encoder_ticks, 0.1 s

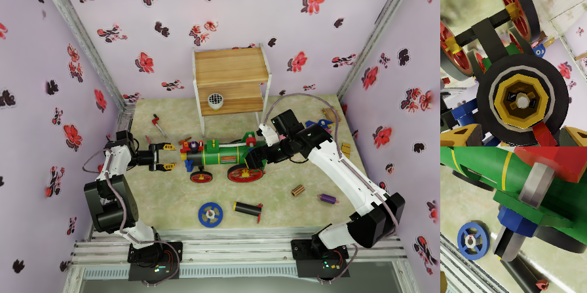R joints 30 85 85 -65 -22 9, 264 -83 231, 16 52 -84, 47 -79 -40, 93. L joints 14 94 65 -57 65 -59, 321 237 168, 27 -86 -43, 86 1 52, 52. Camera -129 44 961, 53 1 -85, -1 -100 -2
2390,3010,3014,1313,1803,2152,93,2210,3112,2782,1399,2786,1379,52

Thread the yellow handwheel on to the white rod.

2390,3010,3014,1313,1803,2152,93,2200,3151,2826,1319,2783,1369,52
